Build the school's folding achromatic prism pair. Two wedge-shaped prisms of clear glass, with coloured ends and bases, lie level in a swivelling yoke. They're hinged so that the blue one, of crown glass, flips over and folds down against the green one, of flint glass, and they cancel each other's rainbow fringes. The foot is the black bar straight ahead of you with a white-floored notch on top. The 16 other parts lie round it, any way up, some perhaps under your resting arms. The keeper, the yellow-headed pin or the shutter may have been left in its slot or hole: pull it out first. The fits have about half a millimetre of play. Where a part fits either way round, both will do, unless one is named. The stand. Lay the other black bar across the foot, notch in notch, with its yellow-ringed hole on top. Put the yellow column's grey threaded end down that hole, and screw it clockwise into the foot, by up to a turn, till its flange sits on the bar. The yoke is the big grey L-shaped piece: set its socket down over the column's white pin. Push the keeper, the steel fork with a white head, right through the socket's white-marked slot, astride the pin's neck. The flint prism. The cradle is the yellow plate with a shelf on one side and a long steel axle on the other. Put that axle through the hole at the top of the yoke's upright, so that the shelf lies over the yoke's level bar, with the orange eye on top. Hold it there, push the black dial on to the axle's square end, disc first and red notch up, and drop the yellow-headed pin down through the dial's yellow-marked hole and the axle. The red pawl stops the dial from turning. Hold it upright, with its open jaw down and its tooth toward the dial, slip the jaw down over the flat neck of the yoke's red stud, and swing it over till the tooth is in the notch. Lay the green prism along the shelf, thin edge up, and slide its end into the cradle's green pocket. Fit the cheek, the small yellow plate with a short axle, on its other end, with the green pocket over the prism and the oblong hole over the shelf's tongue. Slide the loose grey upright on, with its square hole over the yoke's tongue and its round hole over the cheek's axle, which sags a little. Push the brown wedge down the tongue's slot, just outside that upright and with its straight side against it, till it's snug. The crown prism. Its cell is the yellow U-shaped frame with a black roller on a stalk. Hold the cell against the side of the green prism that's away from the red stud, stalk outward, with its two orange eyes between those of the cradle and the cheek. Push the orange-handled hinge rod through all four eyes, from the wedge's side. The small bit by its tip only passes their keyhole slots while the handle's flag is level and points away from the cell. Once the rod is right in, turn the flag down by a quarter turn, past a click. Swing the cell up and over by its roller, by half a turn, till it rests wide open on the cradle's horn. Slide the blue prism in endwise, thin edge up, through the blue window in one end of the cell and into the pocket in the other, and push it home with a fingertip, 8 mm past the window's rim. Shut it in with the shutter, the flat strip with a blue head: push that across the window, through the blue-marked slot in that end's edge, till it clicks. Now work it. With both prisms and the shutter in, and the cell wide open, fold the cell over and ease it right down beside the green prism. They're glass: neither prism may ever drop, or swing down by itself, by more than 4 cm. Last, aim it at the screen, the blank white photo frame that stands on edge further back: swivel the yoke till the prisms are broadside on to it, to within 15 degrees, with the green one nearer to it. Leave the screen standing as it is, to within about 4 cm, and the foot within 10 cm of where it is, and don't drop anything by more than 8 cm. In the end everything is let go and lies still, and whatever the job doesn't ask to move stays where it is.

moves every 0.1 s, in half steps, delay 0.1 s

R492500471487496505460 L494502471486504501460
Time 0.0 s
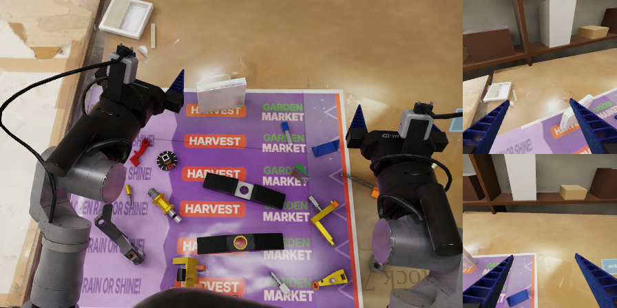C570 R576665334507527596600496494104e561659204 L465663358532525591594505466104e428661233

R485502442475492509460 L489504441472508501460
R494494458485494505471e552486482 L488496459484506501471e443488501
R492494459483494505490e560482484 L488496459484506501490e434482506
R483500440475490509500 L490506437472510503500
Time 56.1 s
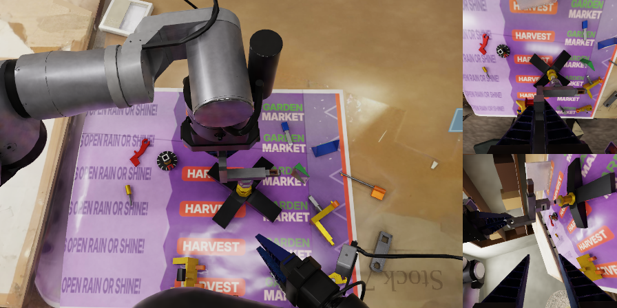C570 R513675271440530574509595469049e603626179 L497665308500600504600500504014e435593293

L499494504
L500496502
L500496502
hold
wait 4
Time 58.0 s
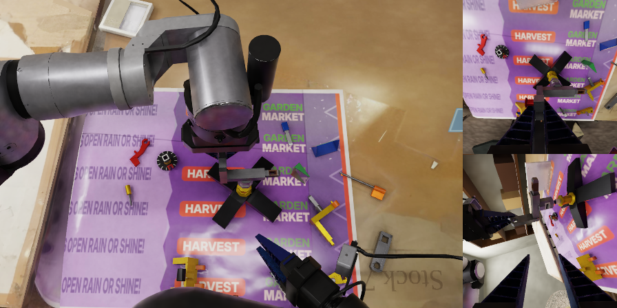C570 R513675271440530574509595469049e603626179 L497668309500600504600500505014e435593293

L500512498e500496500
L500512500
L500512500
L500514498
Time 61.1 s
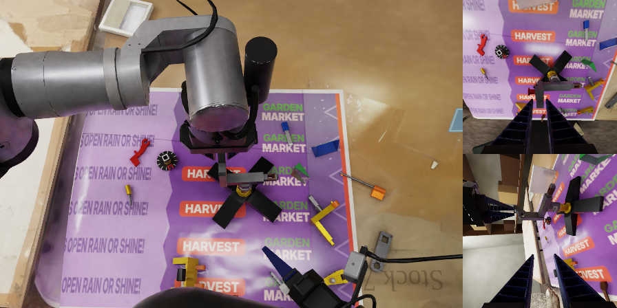C570 R517675267444535575535592483035e609616184 L496666309501600504600499503024e433591293

R516498477515488471500 L479476508496514489500
R516498479517486470500 L483480505495514487500
R516498479517486470500 L483480507496512489500
R516498477515488471500 L483480507496512489500
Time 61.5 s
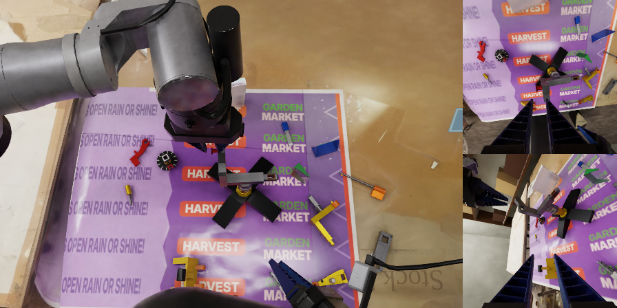C570 R521675263445539574556583498035e612609185 L492661310509600501599491492024e425590292

R516498477517488470500 L483482507495514487500
R516498477517486472500 L479484508496514489500
R518500476515486473500 L481490508496512489500
R518500476515486473500 L481494508496512489500
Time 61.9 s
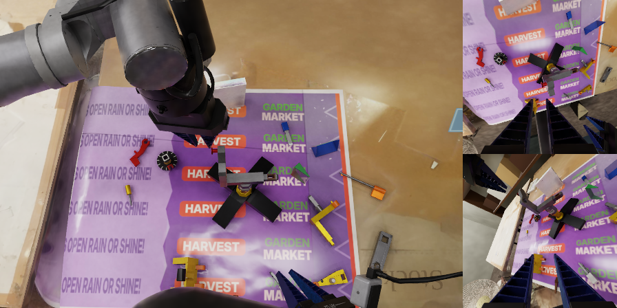C570 R525675258447541574572567515035e613603185 L488658311518598496596482481024e419590290

R516500477517484472500 L481506508496512489500
R516500477517482472500 L481516510495512487500
R518500476515482473500 L479530508494512489500
R518502476515482473500 L479538508496512489500
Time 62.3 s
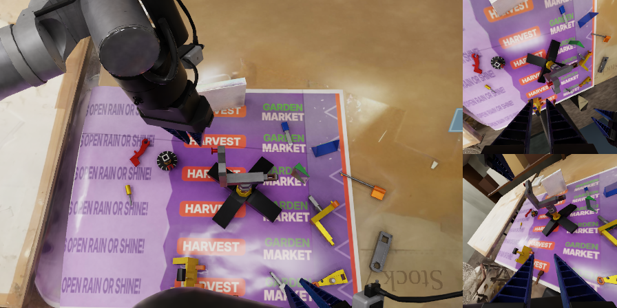C570 R528675253446543573582548532035e614598184 L485660313525596490592473471024e413593288

R518518476517482474500 L481544508496512489500
R518536476517482474500 L479548508494512489500
R516558479512486479500 L483544505496510491500
R513568483509488484500 L487536505497508493500
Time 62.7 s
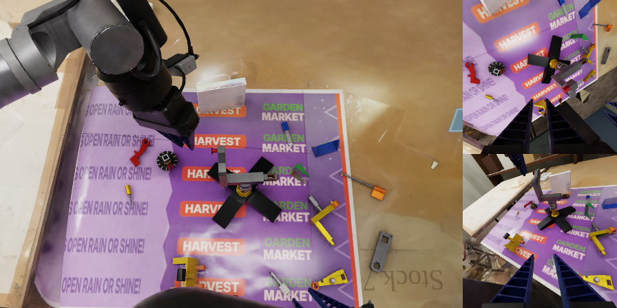C570 R532680249445544571583527548035e613596184 L480670314532593484586465463024e410599287

R513572485509488484500 L489532504497508493500
R509542492506494491500 L494518503497504494500
R509544492504494491500 L493518503497504494500
R508558490508490488500 L493524505499508492500
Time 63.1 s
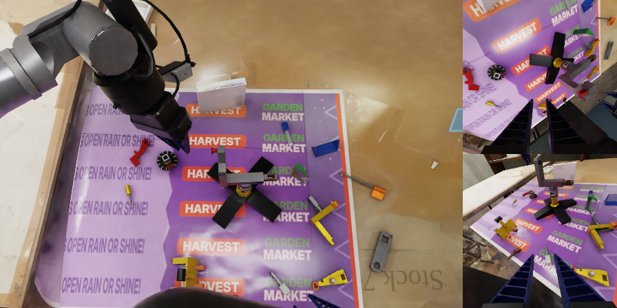C570 R533691246444545570582516555035e612604182 L478676315535592480582460459024e410603286

R510564488508490488500 L489530504497506494500
R509546492505494493500 L494520503
R502536502503496493500 L494516503497502496500
R497532507503496495500 L494516503499506494500e504522497
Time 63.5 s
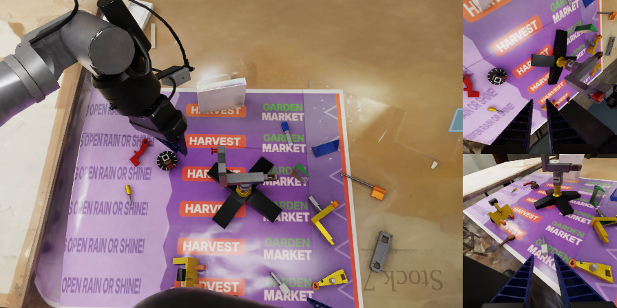C570 R535702244443545568579508561035e610612182 L476681316537590477578456456024e411606286

R495528507503496495500 L494514501
R497524505503496495500 L496512501498502498500
R497518505 L496508503
R499514504502498498500 L496506503500502498500
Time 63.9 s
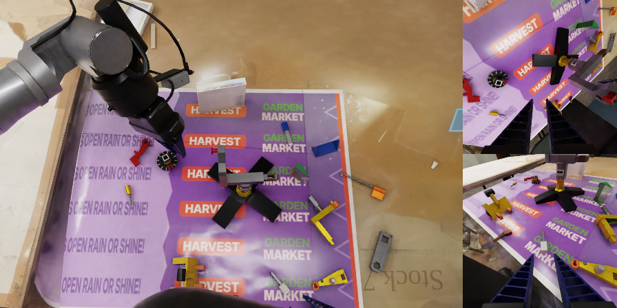C570 R534707246442546568578505563035e608617182 L475684316539589476576454454024e412609285

R499514504 L496508501
R496514503502498498500 L498508500498502498500
R496514503 L498506500
R498510502502498498500 L498502500500500498500
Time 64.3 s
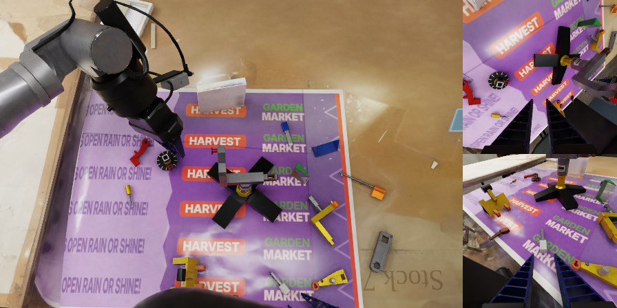C570 R533710246442546568577504563035e607619182 L475686316539588474575453453024e412610285

R500506502
hold
hold
hold
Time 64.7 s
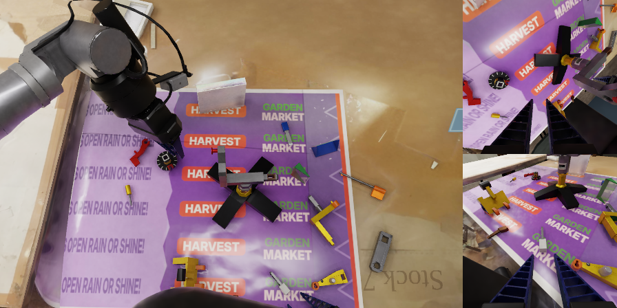C570 R533711247442546568577503564035e607620183 L474686316540588474575453453024e412610285

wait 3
R493506507
R486510513
R489508516
R493508516
R494508513
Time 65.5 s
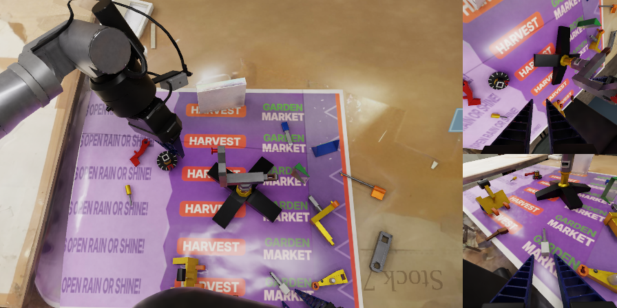C570 R530713248442546567576503564035e606623183 L474686316540588474574453453024e412610285

R494506513
R494506511
R498504509
R499502506
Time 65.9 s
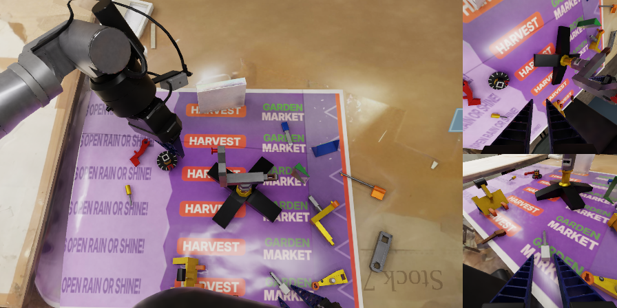C570 R529714250442546567576503564035e604625183 L474686316540588474574453453024e412610285

R500502508
R499502506500500500466
R501500504500500500466
R500500502500500500481
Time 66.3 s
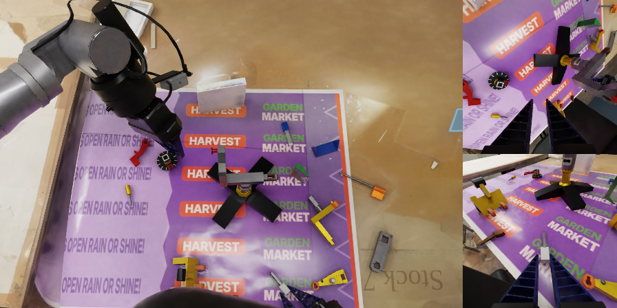C570 R528715251442546567576502565017e604626183 L474686316540588474574453453024e412610285

R500500502500500500487
R502500502500500500487
R502500502500502500487
hold
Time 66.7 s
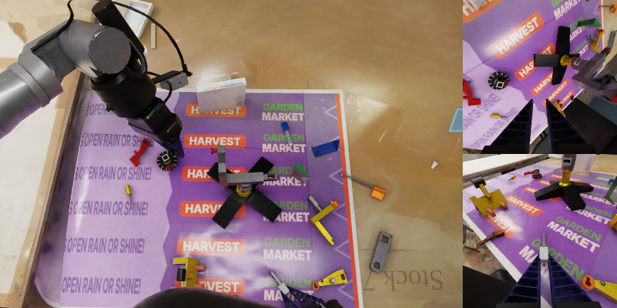C570 R528715251442546567576502565014e604626184 L474686316540588474574453453024e412610285

hold
hold
hold
R498460502497502505490
R497422507496502509490
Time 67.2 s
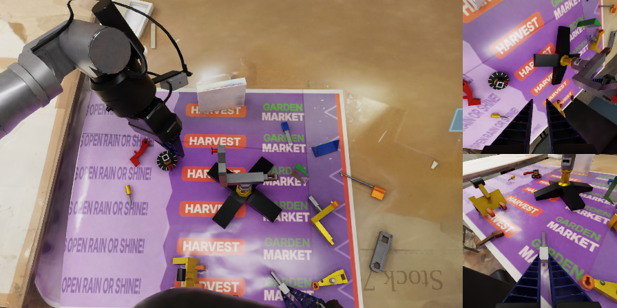C570 R529714251442546567577503564014e604625183 L474686316540588474574453453024e412610285

R487426519494506522490
R480452524490510530490
R481462526490510532490
R483462526490510532490
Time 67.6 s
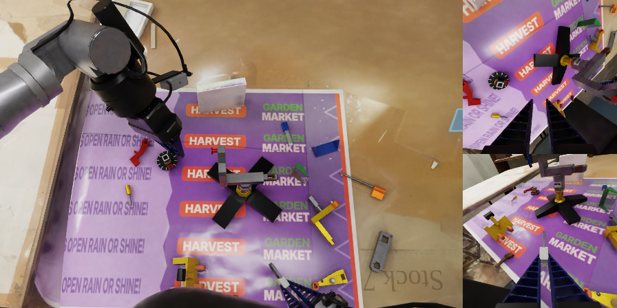C570 R526701255439540568579522558014e608620185 L474686316540588474574453453024e412610285

R483464526488510533490
R483464528488510533490
R483462528490510530490
R483462526490510530490
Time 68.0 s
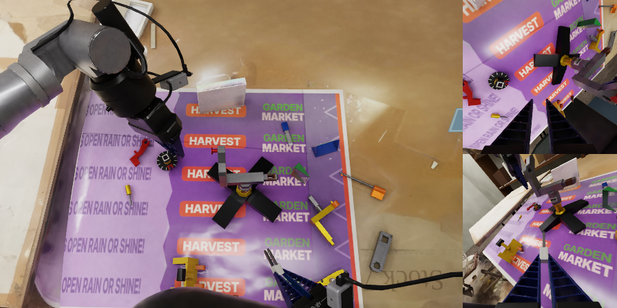C570 R523694261436531570575546548014e609619191 L474686316540588474574453453024e412610285

R481464526488512535490
R481466526488512535490
R483478526490510532490
R483486526490510532490
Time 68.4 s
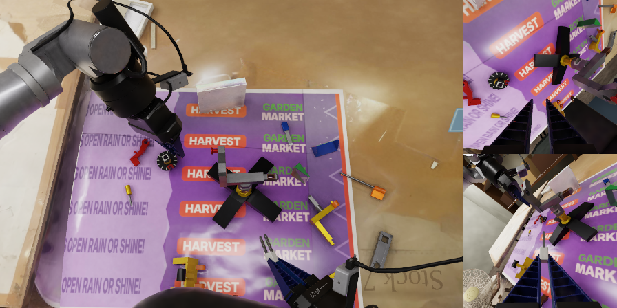C570 R519687266436522573564568536014e609622195 L474686316540588474574453453024e412610285

R482502524488510531490
R482512524488510531490
R484516525488512533490
R484516525488512533490
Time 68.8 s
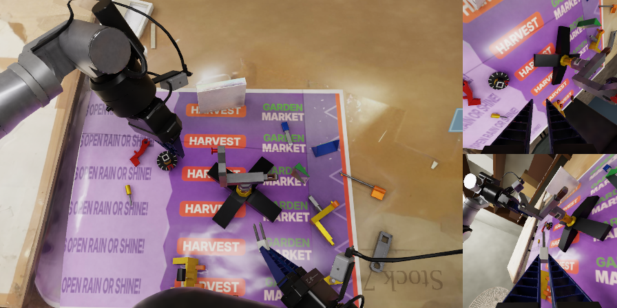C570 R516688271438513577547585523014e605628199 L474686316540588474574453453024e412610285

R484518525488510531490
R484518525490510530490e471538528
R484516525490512532490
R482518524488510533490
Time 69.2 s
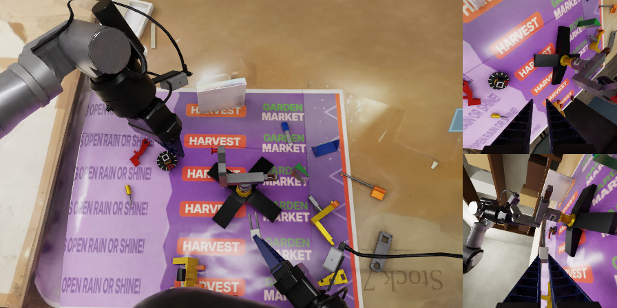C570 R512691277443506582526596511014e599637203 L474686316540588474574453453024e412610285

R484518525486510533490
R486516525488512531490
R490510514493506518490
R496506513e492504524
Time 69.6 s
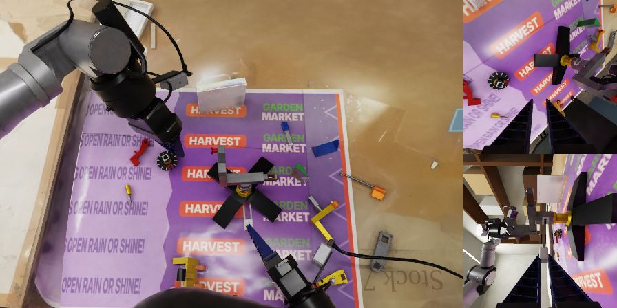C570 R509694282449501586503600501014e592644206 L474686316540588474574453453024e412610285

R499502518500500502490e496498531
R496498519
R497500515
R499500515498502502490
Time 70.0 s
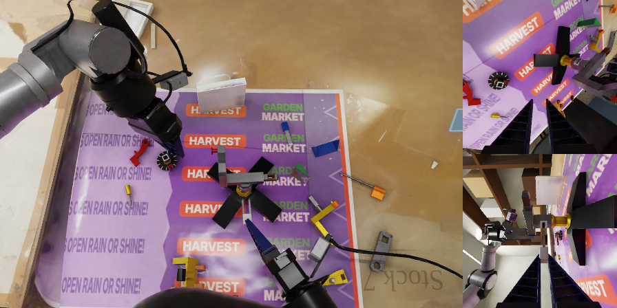C570 R509695285449500586501600500014e590645210 L474686316540588474574453453024e412610285

R497500517
R497500517e497498525
R500498512e499496527
R496498503
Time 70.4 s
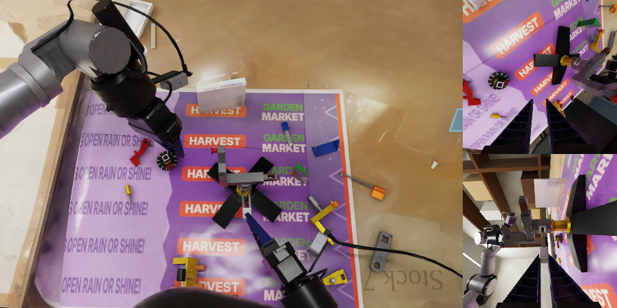C570 R509695288450501587500600499014e589645212 L474686316540588474574453453024e412610285

hold
hold
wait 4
R499500506502500498490
R498500513502502498490
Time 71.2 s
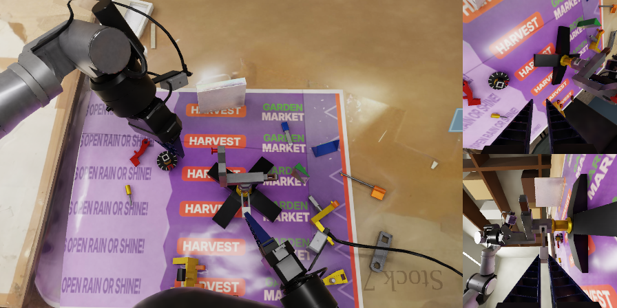C570 R508695288450500586501600500014e589645214 L474686316540588474574453453024e412610285

R500500510
R500500510
R501500514
R500498512
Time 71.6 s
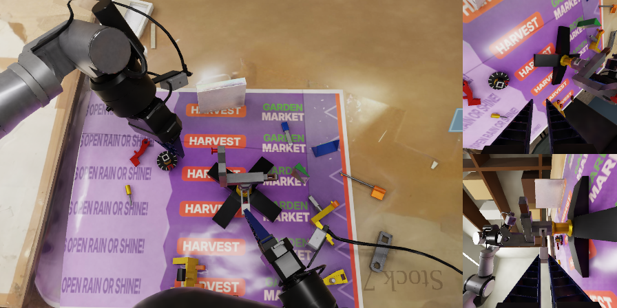C570 R508695290450501587502600500014e589645215 L474686316540588474574453453024e412610285

R500500512e498496521
R499500515e497496525
R498500509
R498500509
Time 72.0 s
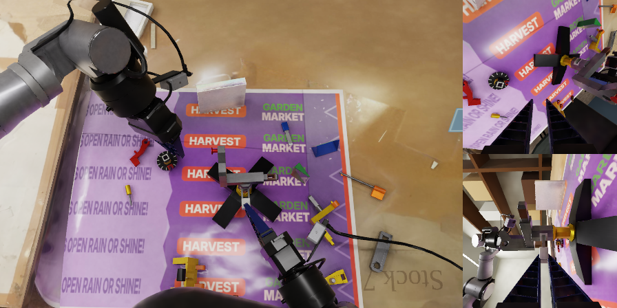C570 R508695293451501587501600500013e588644218 L475686316540588474574453453024e412610285

R498500513
R498500509
R498500511
R499498515
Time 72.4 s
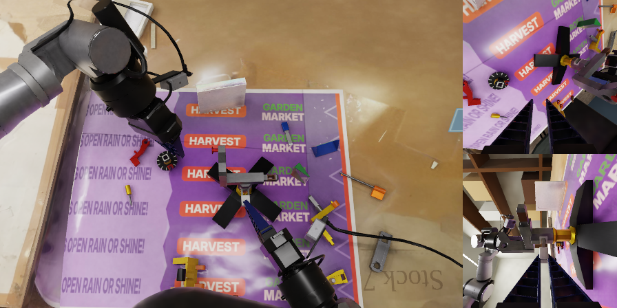C570 R508695295451500587502600500013e588644219 L475686316540588474574453453024e412610285

R498498511
R498500511e496496519
R499500515e494496522
R498498509
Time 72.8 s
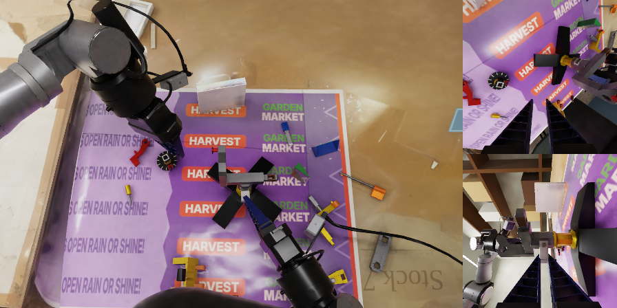C570 R508695297451500587501600500013e587644221 L475686316540588474574453453024e412610285

R499500504
R499500504
R499498504
R500500500
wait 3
R500500500500500500520
R500500500500500500519
R500500500500500500515
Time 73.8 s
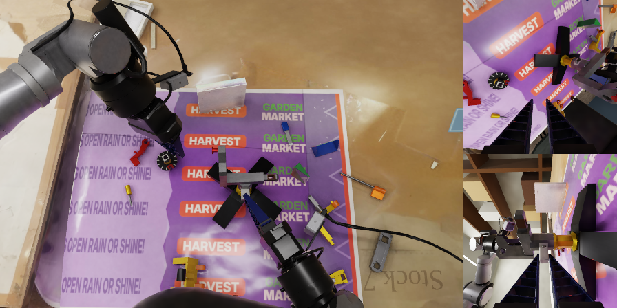C570 R508695298451500587502600500024e587644223 L475686316540588474574453453024e412610285

hold
hold
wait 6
R516500475
R533500451499500496500
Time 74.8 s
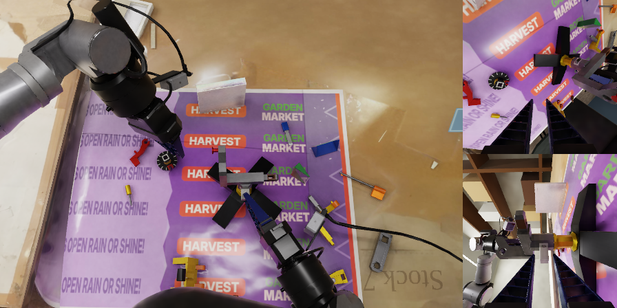C570 R509695297451500587501600501032e587643222 L475686316540588474574453453024e412610285

R528504456
R520500476501504484500
R524500485502508469500
R526500489500510465500
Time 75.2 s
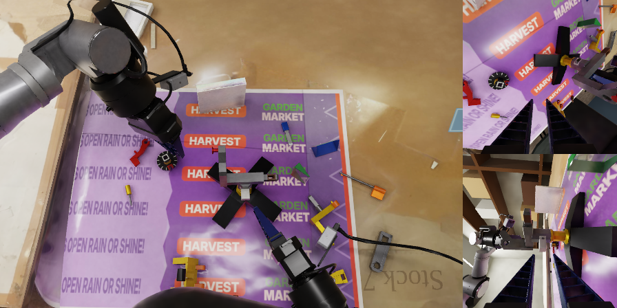C570 R514695290453505588513599501032e593641217 L475686316540588474574453453024e412610285

R522498490500508465500
R520498490500508465500
R523498492501508465500
R522498490500504467500
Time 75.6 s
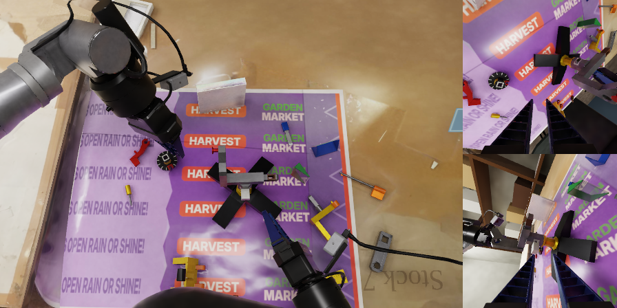C570 R520696289461516591540591501032e598637213 L475686316540588474574453453024e412610285

R525500491496500466500
R523498492493498465500
R521494492493496465500
R521494492494494467500
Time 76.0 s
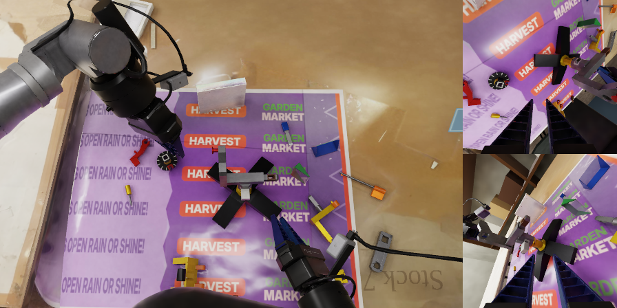C570 R525696287468529590564577498032e602632211 L475686316540588474574453453024e412610285

R523496492494494467500
R522498490493494465500
R522498490493494465500
R523498492494492467500
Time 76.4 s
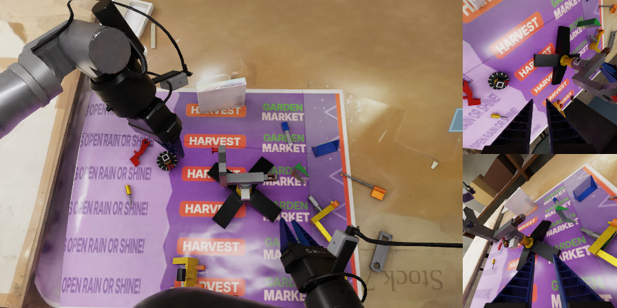C570 R531696285474541587583556498032e605627213 L475686316540588474574453453024e412610285

R525498491491490465500e509480506
R524498489490486467500e514470508
R525496491490484471500
R527498491488480472500
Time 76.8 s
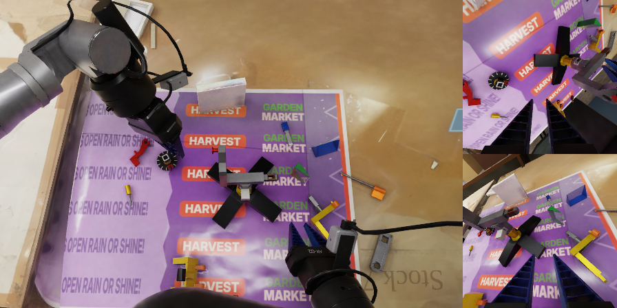C570 R536697283478553582594533503032e607621216 L475686316540588474574453453024e412610285

R526500489487478474500
R527498491489478474500
R527498491488478472500
R524500489487476472500
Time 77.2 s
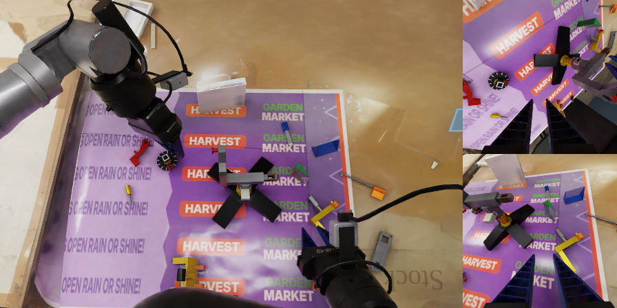C570 R542697281478565573598514517032e610611220 L475686316540588474574453453024e412610285

R526502489487476474500
R529508490488474478500e509466494
R531516490488470482500e510470486
R533522494489472484500
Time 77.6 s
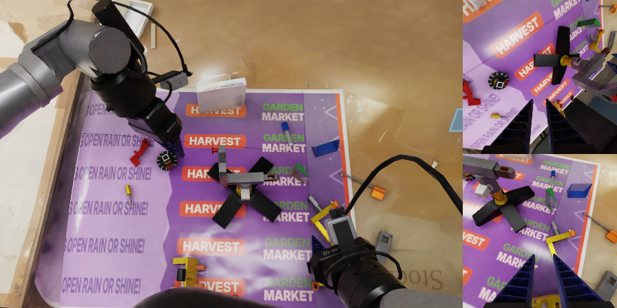C570 R547699278477576561593499536032e612602222 L475686316540588474574453453024e412610285

R533524492489472486500
R524516496494482491500
R516518501497492494500e501506494
R504520501497492496500e501516494
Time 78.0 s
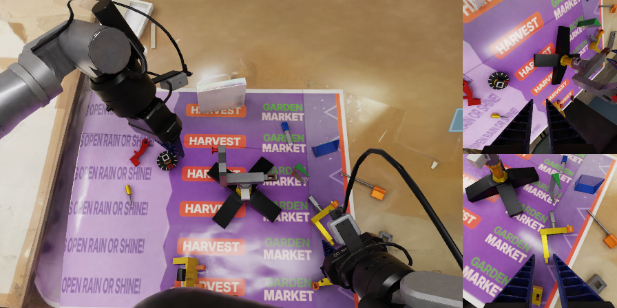C570 R552703277474581552585494552032e612597222 L475686316540588474574453453024e412610285

R505520503498494498500
R505516503498496498500
R504516501497496496500
R502516502497494496500
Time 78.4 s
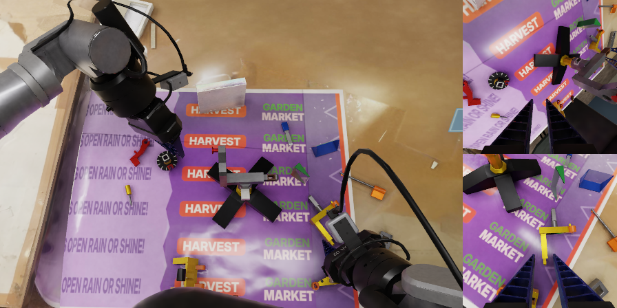C570 R553707278473582550583493555032e612600222 L475686316540588474574453453024e412610285

R504516501498496498500
R504512501498498498500e501512494
R502506500e502510491
hold
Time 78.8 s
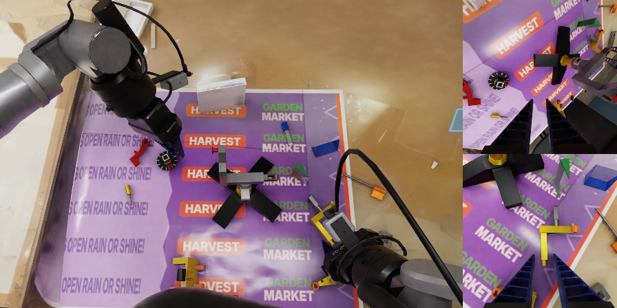C570 R553709278473583548581493558032e611601223 L475686316540588474574453453024e412610285

hold
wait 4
R497510505498498502500
R496518509
R498518511
